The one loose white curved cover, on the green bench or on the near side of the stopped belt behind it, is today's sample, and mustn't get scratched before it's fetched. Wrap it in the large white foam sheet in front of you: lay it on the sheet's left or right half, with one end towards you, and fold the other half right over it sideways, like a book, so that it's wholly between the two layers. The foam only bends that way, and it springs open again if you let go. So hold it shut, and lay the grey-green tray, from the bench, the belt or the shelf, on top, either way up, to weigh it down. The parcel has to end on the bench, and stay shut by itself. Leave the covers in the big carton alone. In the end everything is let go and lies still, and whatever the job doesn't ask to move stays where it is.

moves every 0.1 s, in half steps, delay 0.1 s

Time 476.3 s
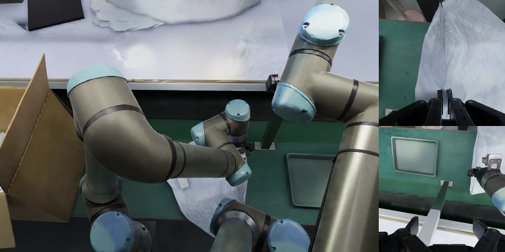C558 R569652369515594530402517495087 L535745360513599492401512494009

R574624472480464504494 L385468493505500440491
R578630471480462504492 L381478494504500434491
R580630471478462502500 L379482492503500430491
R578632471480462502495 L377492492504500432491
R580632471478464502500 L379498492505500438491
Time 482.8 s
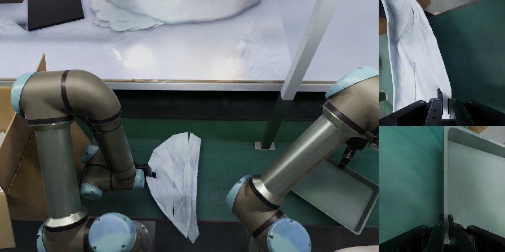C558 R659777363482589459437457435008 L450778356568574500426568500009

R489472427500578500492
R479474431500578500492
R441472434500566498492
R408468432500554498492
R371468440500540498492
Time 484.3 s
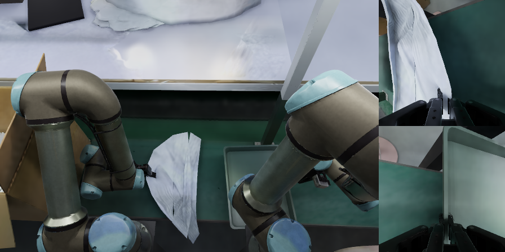C558 R584760340458590485410457499008 L450778356568574500426568500009

R361472574506500499492
R367476586
R365480584506500499492
R358490569
R349498554
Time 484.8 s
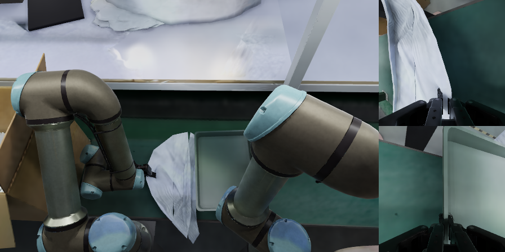C558 R553755356458590488409458498008 L450778356568574500426568500009

R356506535
R365508527
R389520514
R403530506
R431534501 L500500500500500500522
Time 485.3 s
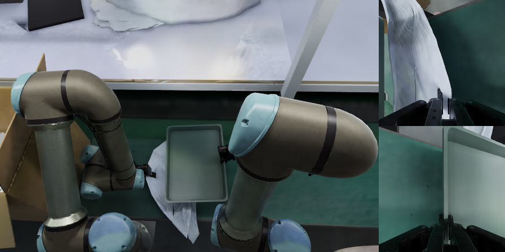C558 R523757363459590489409458497008 L450778356568574500426568500009

R442532496 L500500500500500500522
R463528497 L480486502499498506524
R469528498 L462472503496498513515
R479522498 L442450507496498521506
R481516497 L438440507495500525500
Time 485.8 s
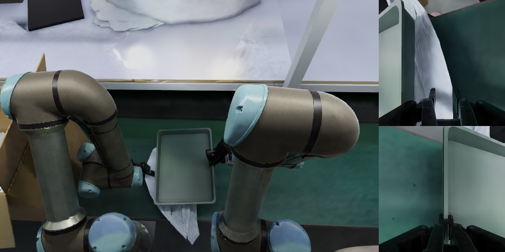C558 R513764362459590489409458497008 L445774356564577500423564498032

R484512499 L441418511493500528506
R482514499 L448404514491500530500
R482514499 L462408517493498526500
R484514501 L472426515496498521500
R490508500 L487462508498500511500
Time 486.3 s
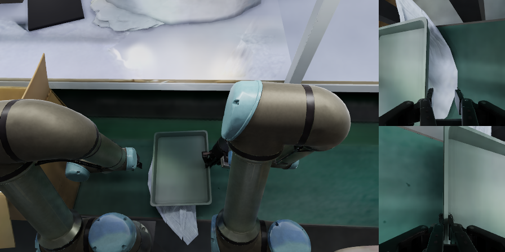C558 R509767362458590489409458497008 L434756358547588495412547495038

R494504501 L495484505
hold
hold
hold
hold
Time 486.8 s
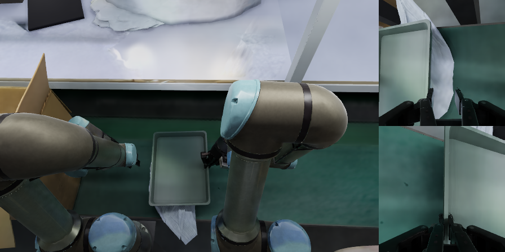C558 R508768362459590489409458497008 L433753359544590494410544494038

hold
hold
hold
hold
R502500500500500500536
R502498500500500500536
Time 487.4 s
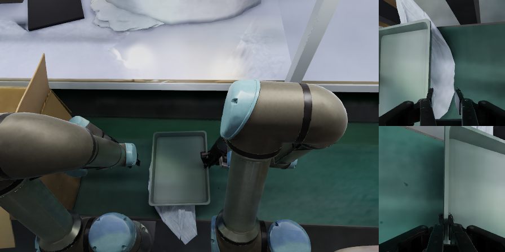C558 R508768362458590489409458497008 L433753359544590494410544495038

R502498500500500500536
R502498500500500500524
R500498500500500500511
hold
hold
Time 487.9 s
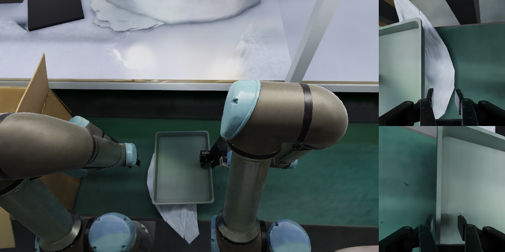C558 R508768362458590489409458497043 L433753359544590494410544495038

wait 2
R511484502
R521466504
R534444508
R540434507
R540422499
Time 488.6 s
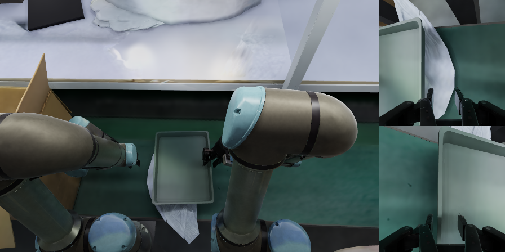C558 R512761363458590488409458498043 L433753359544590494410544495038

R539414489
R534408477
R535406471
R527422473
R522438478
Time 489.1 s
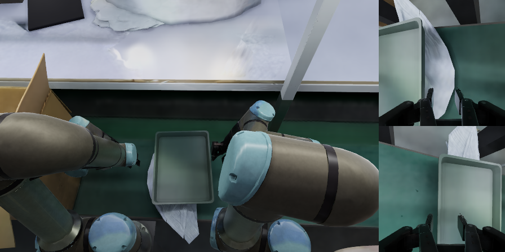C558 R520742359458590489409458498043 L433753359544590494410544495038

R512468490
R508484499
hold
hold
hold
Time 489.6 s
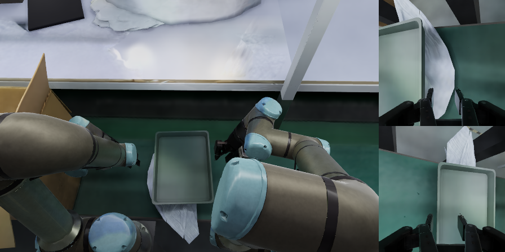C558 R522735356458590489409458497043 L433753359544590494410544495038

hold
hold
hold
hold
hold
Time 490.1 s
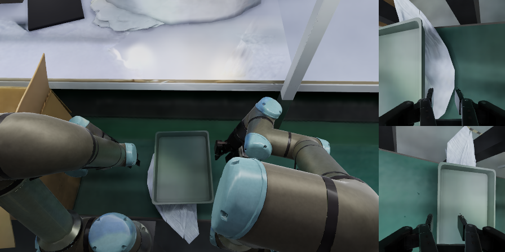C558 R522736357458590489409458497043 L433753359544590494410544495038

hold
hold
hold
hold
hold
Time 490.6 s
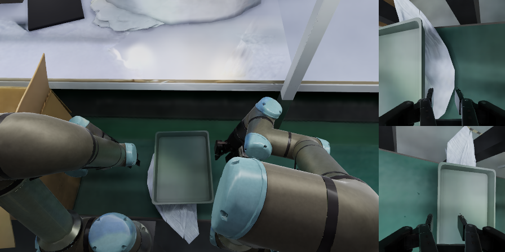C558 R522736357458590489409458497043 L433753359544590494410544495038

done
